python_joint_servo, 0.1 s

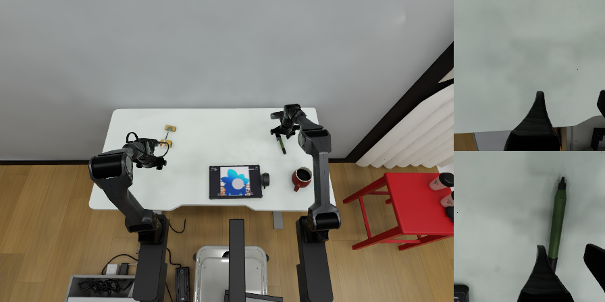R joints 2 152 -111 -3 56 -5, 477 -265 60, -2 0 -100, 18 -98 0, 47. L joints 8 100 -40 4 26 9, 278 344 155, 16 1 -99, -10 -99 -2, 60. Camera -194 20 1196, 46 0 -89, 0 -100 0
right.servo_j([0.043, 2.644, -1.937, -0.050, 0.981, -0.090])
right.gripper.move(0.047)
left.servo_j([0.134, 1.738, -0.692, 0.073, 0.451, 0.152])
left.gripper.move(0.060)

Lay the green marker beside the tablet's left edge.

right.servo_j([0.040, 2.691, -1.936, -0.052, 0.934, -0.090])
right.gripper.move(0.042)
